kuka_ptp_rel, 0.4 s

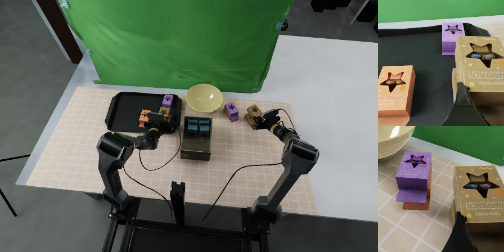R joints -24 117 -63 -75 -44 40, 496 -337 94, 81 40 -43, 47 -88 7, 45. L joints -21 105 -38 -26 -37 15, 424 187 93, 89 -7 -44, -10 -99 -4, 45. Camera -170 11 982, 54 3 -84, 8 -100 2

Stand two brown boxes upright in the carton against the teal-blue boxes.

R: PTP_REL {A1 11.20, A2 -10.36, A3 5.06, A4 7.83, A5 16.14, A6 -23.47}
R: GRIP(41.7)
L: PTP_REL {A1 2.92, A2 -6.54, A3 -1.31, A4 9.63, A5 13.53, A6 18.80}
L: GRIP(40.6)
